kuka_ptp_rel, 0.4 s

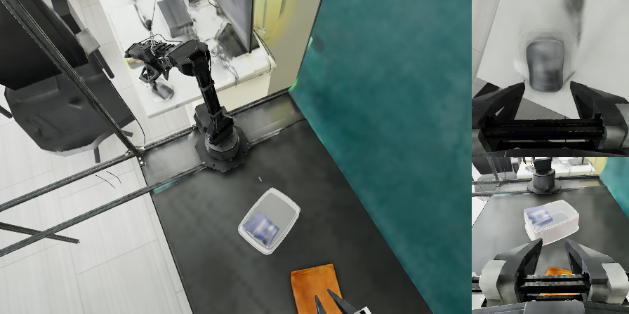R joints -13 -39 68 -42 -17 37, 33 -144 227, 2 96 -26, 100 -2 0, 28. L joints -161 14 19 0 54 -13, -124 834 55, -3 5 -100, 85 52 0, 62. Camera -153 5 1042, 16 35 -92, 91 -42 0

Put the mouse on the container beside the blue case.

R: GRIP(28.3)
L: PTP_REL {A1 0.00, A2 1.42, A3 0.72, A4 0.01, A5 -2.22, A6 -0.07}
L: GRIP(63.0)
